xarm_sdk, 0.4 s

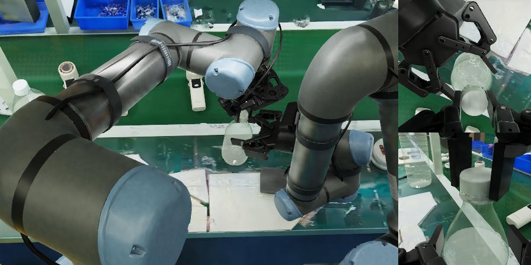R 395 -59 125, 39 87 -29, 91 -41 0, 72. L 393 -64 195, 0 1 -100, -46 89 0, 30. Camera -199 57 985, 57 -1 -82, -3 -100 0
right.set_servo_cartesian([395.3, -59.0, 125.3, 179.5, -73.1, 66.2])
right.set_gripper_position(699)
left.set_servo_cartesian([393.5, -63.6, 195.2, 179.8, 0.4, -152.5])
left.set_gripper_position(295)

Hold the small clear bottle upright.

right.set_gripper_position(308)
left.set_servo_cartesian([391.4, -63.5, 194.8, 179.8, 0.4, -165.5])
left.set_gripper_position(1)
